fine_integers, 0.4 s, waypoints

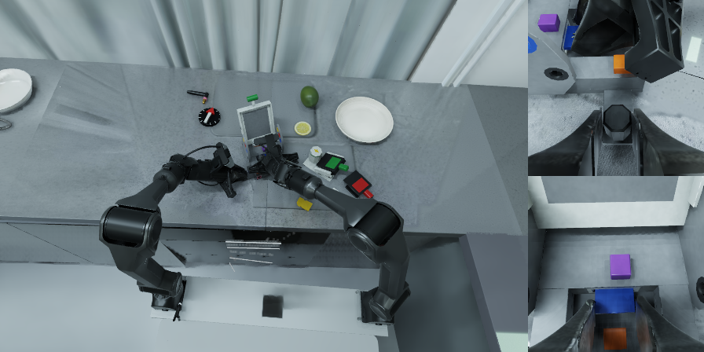R 397 43 24, 63 27 -73, 40 -92 1, 27. L 334 117 29, 32 -70 -64, -91 -42 -1, 18. Camera -115 28 873, 47 2 -88, 6 -100 1
39675,4315,2420,-27367,-5828,-10857,2668,33361,11725,2885,20979,-13523,9877,1793

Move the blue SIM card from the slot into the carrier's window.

38994,3908,2207,-27354,-5856,-10869,0,33898,12477,2691,21589,-12875,10032,0
